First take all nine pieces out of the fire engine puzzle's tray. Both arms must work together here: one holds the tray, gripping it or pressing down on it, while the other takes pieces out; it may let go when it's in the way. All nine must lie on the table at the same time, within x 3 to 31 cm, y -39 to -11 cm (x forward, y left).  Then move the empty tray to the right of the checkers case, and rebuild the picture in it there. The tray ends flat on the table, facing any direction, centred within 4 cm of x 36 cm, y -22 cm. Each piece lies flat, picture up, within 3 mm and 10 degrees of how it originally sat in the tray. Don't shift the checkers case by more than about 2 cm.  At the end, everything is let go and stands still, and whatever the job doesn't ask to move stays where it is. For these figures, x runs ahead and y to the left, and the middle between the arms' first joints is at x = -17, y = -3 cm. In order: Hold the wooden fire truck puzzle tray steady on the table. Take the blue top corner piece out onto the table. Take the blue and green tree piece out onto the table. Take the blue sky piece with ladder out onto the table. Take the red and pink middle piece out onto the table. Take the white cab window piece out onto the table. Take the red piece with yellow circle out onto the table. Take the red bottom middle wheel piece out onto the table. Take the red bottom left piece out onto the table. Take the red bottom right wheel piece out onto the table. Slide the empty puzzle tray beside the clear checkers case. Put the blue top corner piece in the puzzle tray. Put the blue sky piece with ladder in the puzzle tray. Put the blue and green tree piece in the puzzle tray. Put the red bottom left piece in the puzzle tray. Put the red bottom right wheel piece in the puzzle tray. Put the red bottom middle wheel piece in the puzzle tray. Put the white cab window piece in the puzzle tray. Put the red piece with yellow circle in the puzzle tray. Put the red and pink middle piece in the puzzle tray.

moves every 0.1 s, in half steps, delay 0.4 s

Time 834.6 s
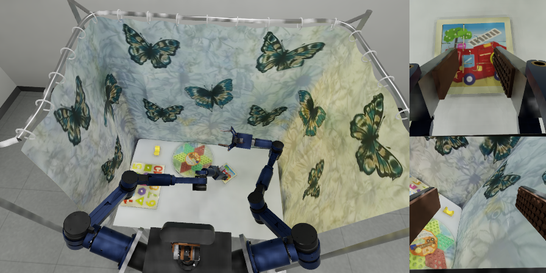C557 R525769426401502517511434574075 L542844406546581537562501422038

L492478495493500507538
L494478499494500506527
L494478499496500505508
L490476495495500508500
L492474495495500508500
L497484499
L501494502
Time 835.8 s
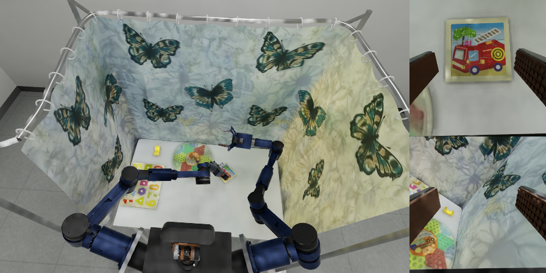C557 R525769426401502517511434574075 L539837405539586532563501422075

hold
hold
hold
hold
hold
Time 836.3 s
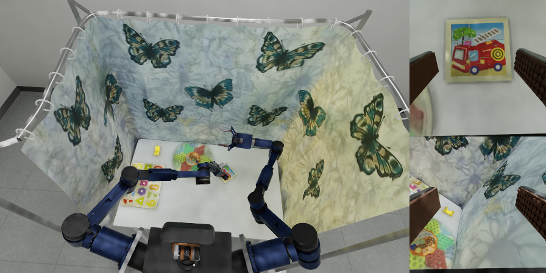C557 R525769426401502517511434574075 L539837405539586532563501422075

hold
hold
hold
hold
hold
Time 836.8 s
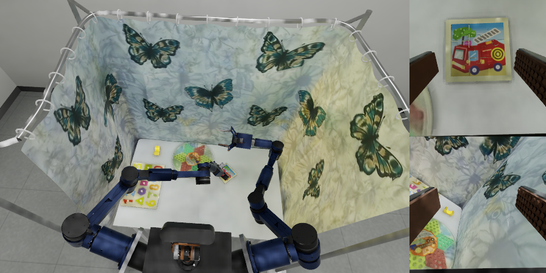C557 R525769426401502517511434574075 L539837405539586532563501422075

done
